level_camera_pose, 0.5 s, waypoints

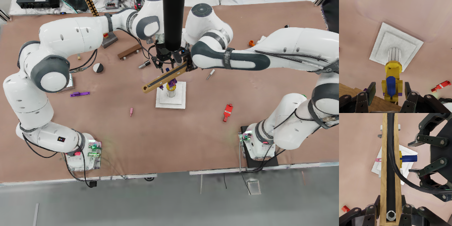R 85 851 507, -5 100 -1, -38 -1 92, 34. L -12 906 522, 14 92 -37, 92 2 40, 53. Camera 1164, 0 96 29, 100 0 0
R521713377495600499462499592034 L497727380514592463592502540053

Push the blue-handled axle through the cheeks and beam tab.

R521713377495600498462500592000 L486709384512593465596498526053
